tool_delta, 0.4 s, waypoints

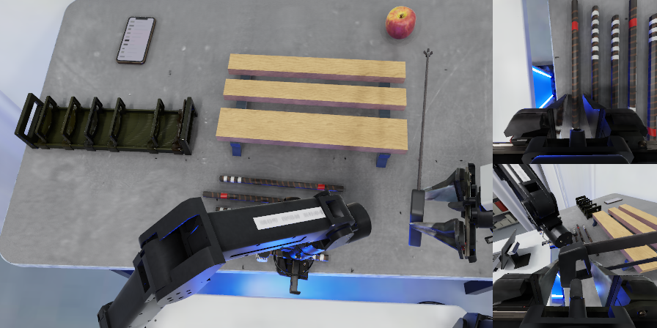R 227 692 216, -88 44 16, 29 24 93, 56. L 2 851 185, -32 95 4, 13 0 99, 31. Camera 863, -8 91 41, 100 9 0

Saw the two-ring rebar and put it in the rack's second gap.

R500500500500500500459 L500500500500500501469
